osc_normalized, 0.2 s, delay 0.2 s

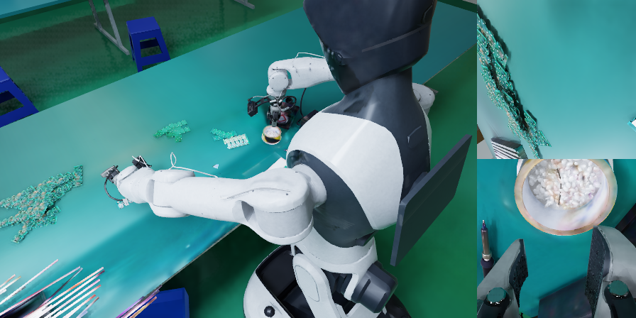R 476 -257 106, 0 0 -100, 77 -64 0, 40. L 667 442 49, 73 14 -67, -65 -13 -75, 119. Camera -174 501 999, 50 -42 -76, -65 -76 0

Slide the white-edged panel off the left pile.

[0.000, 0.000, 0.000, 0.000, 0.000, 0.000, 0.33, -0.060, -0.015, 0.001, 0.000, 0.000, 0.000, -1.00]
